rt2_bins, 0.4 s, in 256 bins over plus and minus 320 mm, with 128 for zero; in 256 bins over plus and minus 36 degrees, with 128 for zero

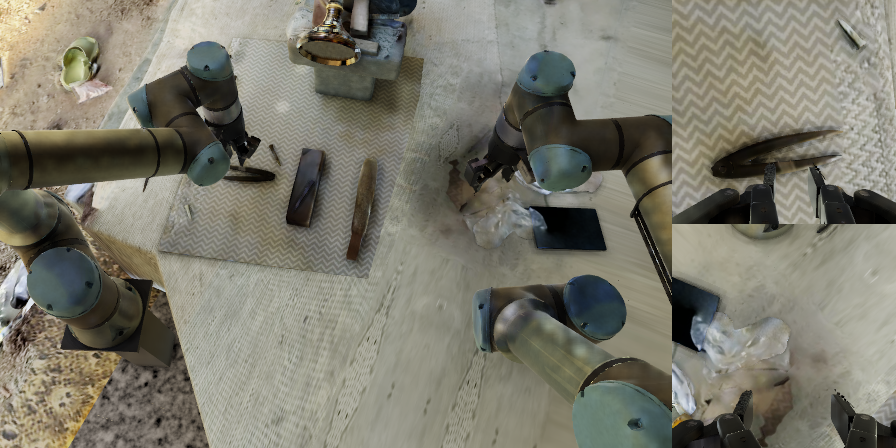R 247 -310 211, 0 0 -100, -42 91 0, 65. L 355 229 87, 0 1 -100, 29 96 0, 29. Camera -295 -17 1115, 43 1 -90, 5 -100 1

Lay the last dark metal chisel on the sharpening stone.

0 128 128 128 128 128 128 63 125 193 119 128 128 162 169
